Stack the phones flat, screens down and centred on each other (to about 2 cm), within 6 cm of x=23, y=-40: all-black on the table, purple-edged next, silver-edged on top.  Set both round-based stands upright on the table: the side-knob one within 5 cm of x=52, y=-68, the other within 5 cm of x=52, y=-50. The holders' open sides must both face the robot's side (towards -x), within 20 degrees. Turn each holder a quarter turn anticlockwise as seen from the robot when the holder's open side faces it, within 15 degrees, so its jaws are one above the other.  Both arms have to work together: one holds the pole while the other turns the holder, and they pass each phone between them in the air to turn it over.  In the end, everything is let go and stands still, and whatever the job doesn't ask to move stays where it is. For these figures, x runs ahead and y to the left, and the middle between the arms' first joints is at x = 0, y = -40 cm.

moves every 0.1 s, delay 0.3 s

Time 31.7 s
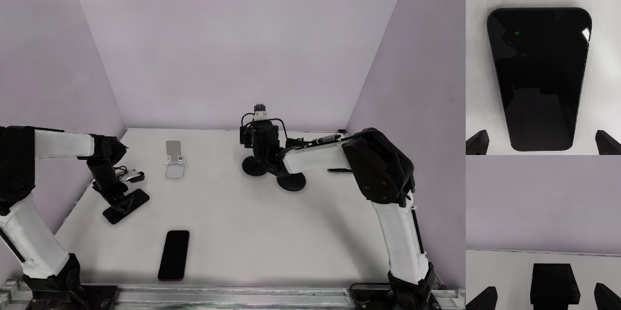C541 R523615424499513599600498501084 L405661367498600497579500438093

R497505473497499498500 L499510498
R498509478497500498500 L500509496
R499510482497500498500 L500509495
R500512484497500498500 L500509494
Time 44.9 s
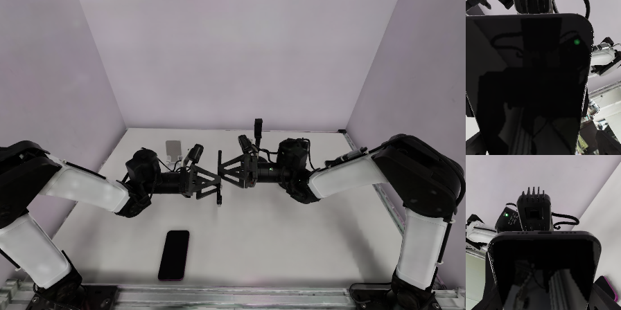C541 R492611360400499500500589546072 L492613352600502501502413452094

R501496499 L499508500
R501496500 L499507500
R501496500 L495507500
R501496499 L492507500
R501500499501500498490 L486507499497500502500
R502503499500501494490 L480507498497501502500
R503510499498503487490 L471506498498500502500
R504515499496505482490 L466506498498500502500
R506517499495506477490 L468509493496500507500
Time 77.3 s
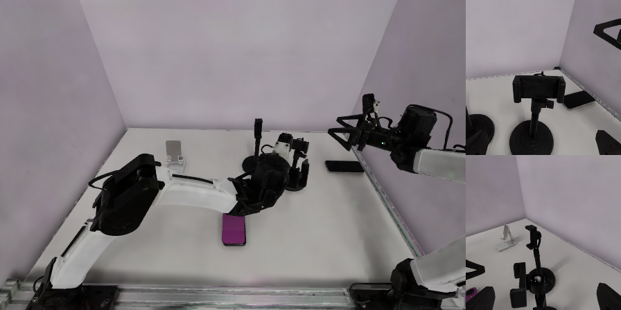C541 R577595396419506558559509580088 L546614379549512587587484453093

R500485496509497499500 L497509499500498506500
R500486496508497499500 L497509499500498506500
R500487496508497499500 L497508499500498505500
R501488497507498499500 L498507499500498505500
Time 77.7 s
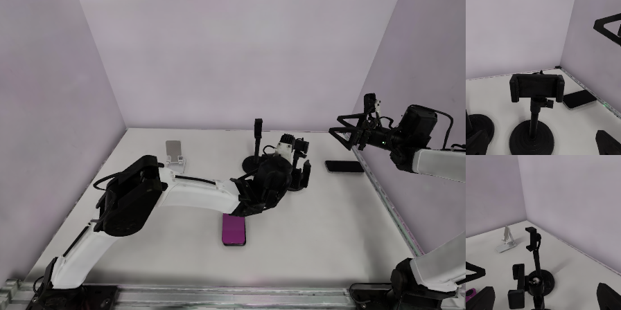C541 R578594396418504558558508581088 L546615379548513587587486453093

R501491498506499499500 L499506499500499503500
R500494499504500499500 L499504499
R500497499 L500503500
hold
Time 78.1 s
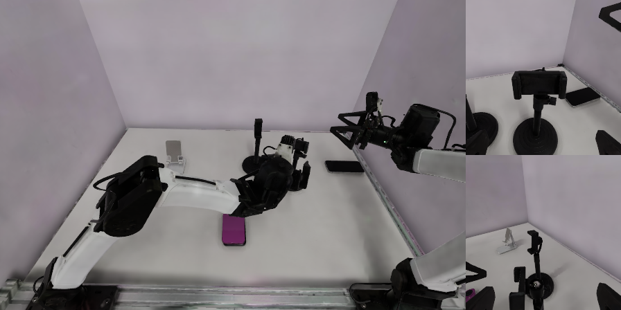C541 R578592395417501556556503583088 L545617379546514587589489455093

hold
hold
hold
hold
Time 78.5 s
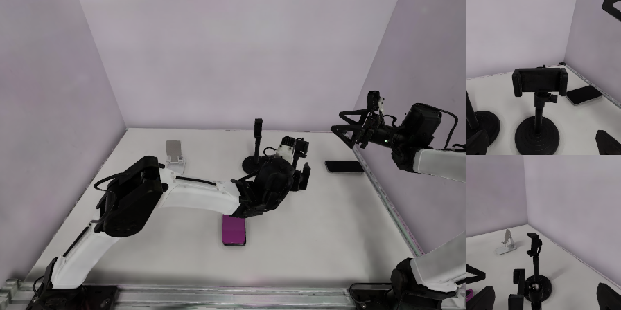C541 R578591395417501556556501583088 L545617379546515588589490455093

hold
L503499506
L506498513
L511496525
L514495531500500500500
L509497529
L506500531
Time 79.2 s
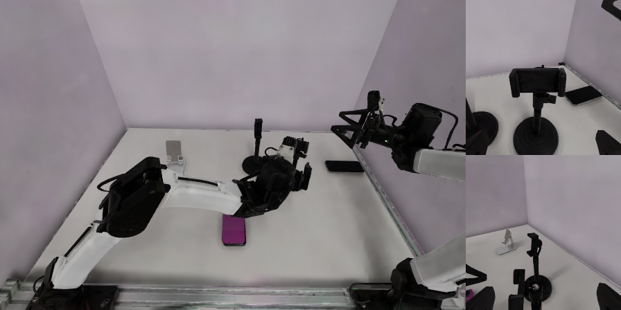C541 R578591395417501556556501583088 L548617380546514588589489455093

R500502500 L505503526499500503500
R500502500 L507502521
L506503518499501503500
L504504517499501503500
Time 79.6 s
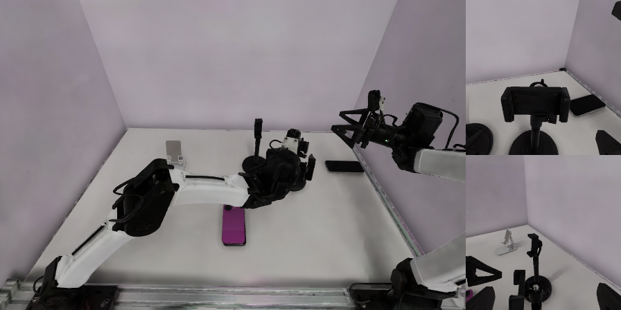C541 R578591395417500556556501583088 L551615389545513589589488457093

L504503517
L503503517
L502503516
L501502514
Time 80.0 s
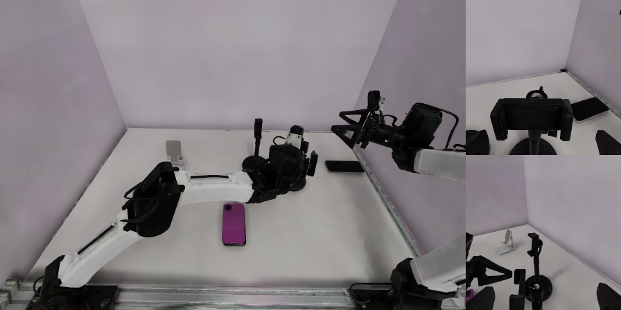C541 R578591395417501556556502583088 L554616392545513589589489457093

L501501512
L501501512
L500500511
L499501511
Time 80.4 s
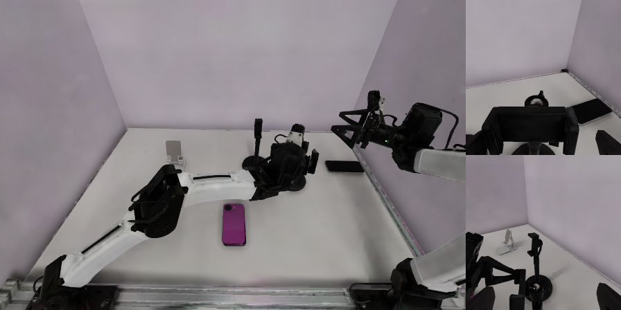C541 R578591395417501556556502583088 L555617395544514589590490457093

L497501510
L497499508
L497498507
L498498507
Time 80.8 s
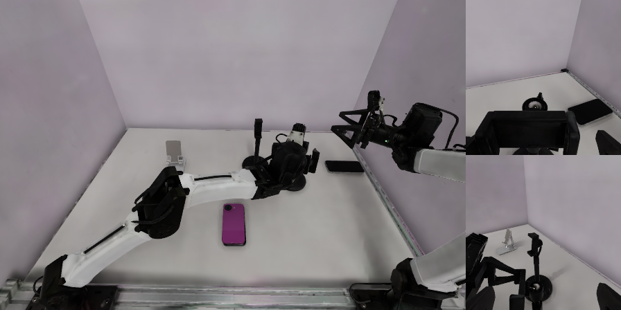C541 R578591395417501556556501583088 L556617396544514588590490457093

L498498507
L498497507
L498498505
L499500502
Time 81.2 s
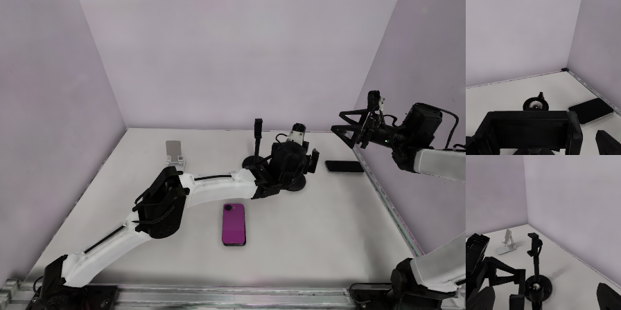C541 R578591395417501556556501583088 L556617397545515588589490456093

hold
L502501497
L501501498
L501501498
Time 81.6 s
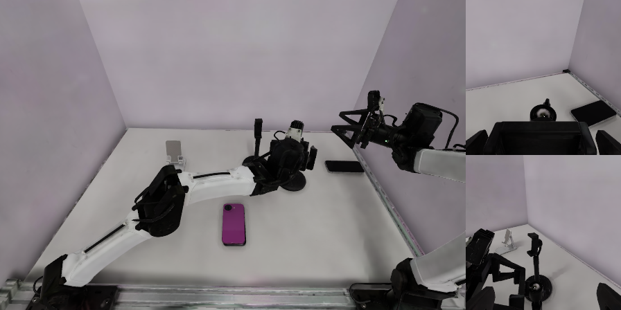C541 R578591395417501556556501583088 L555617399545515588589490456093

L501501498
L501501498
L501501498
L501501498
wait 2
R500501500500500500483 L500501500500500500463
R500500500500500500483 L500501500500500500463
R500501500499500500488 L500501500500500500477
L500501500500500500486
L500501500500500500486
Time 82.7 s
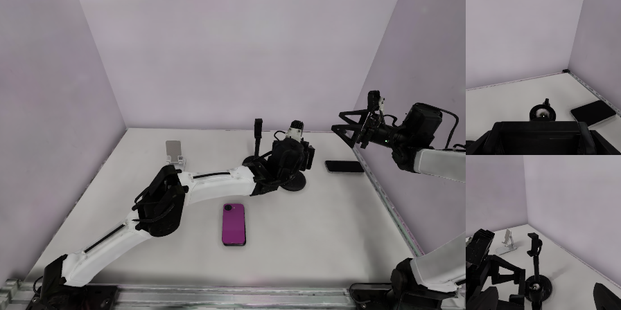C541 R578591395417501556556501583072 L555617399545515588589490456071

L500501500500500500486
hold
hold
hold
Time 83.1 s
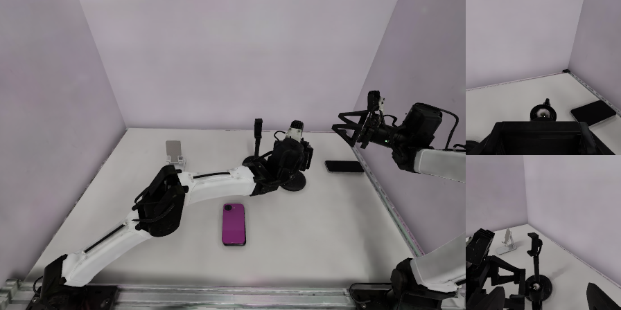C541 R578591395417501556556502583071 L555617399545515588589490456071

hold
hold
hold
L499497499
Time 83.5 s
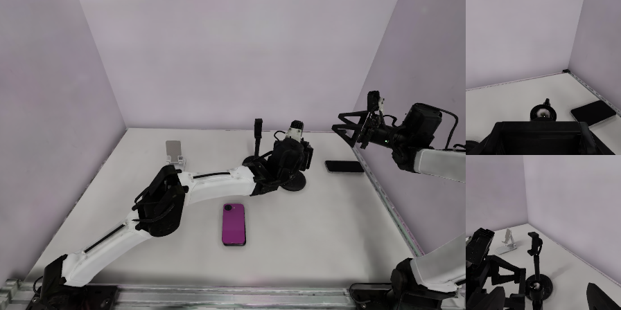C541 R578592395417501556556502583071 L555617399545515588589490456071

L498493499
L496487498
L495480497
L492470495
L488459493
L477454494499495500490
L467448494500491500490
L461453500501485498490
L457458505502480496490
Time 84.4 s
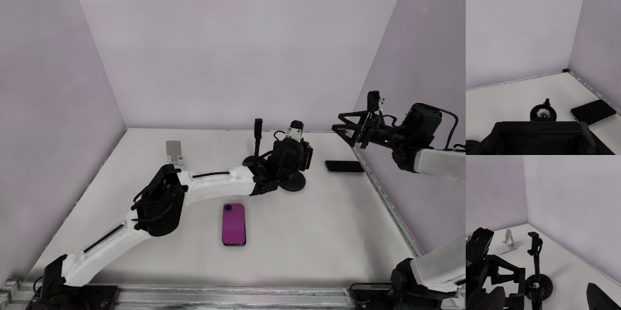C541 R578592395417501556556502583071 L554616398545516588589491456071

R496506499 L461461507503480495490
R492514498 L464462508504481494490
R486527496 L471462505504485495490
R482539494 L476461504503489495490
